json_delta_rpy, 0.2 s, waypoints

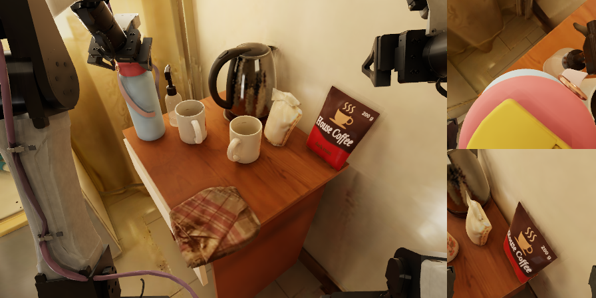R 285 -247 306, 82 4 -57, 6 -100 0, 90. L 498 261 218, 48 -7 -87, -12 -99 1, 89. Camera -110 31 510, 72 1 -69, -1 -100 -3

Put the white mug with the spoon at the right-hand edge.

{"right": {"position": {"x": 21.4, "y": 15.6, "z": 0.0}, "rotation": {"roll": 0.0, "pitch": 0.1, "yaw": -2.7}}, "left": {"position": {"x": -7.6, "y": -1.9, "z": 26.9}, "rotation": {"roll": 0.0, "pitch": -0.8, "yaw": -0.4}, "grip": 1.00}}
